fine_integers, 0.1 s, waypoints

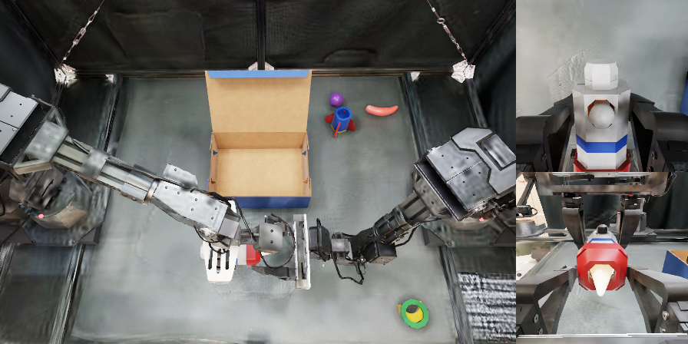R -126 6 92, -2 100 1, 100 2 0, 55. L -126 78 92, -2 2 -100, 100 1 -2, 48. Camera -295 -15 828, 43 2 -90, 1 -100 -2
-12567,551,9204,-11905,-12064,-12007,5485,-12646,7758,9236,-21909,-22143,-69,4754

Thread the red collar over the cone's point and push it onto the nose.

-12451,294,9168,-11992,-12063,-12016,4430,-12495,7630,9242,-22011,-22126,54,3330
